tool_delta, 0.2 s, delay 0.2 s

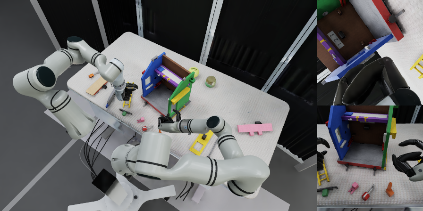R 60 832 511, 20 30 93, -62 78 -12, 30, tips -17 96 111, -33 122 134, -29 87 77, -41 86 60, -60 81 54. L -117 855 673, 73 31 60, -55 79 27, 20, tips 16 95 109, 41 113 137, 36 84 80, 48 85 63, 64 81 53. Camera 976, 0 83 55, 100 0 0

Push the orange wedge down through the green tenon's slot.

R498520485495513520508t500500500i500499500m500500500 L476542490492509519506t500500499i500500500l500500500
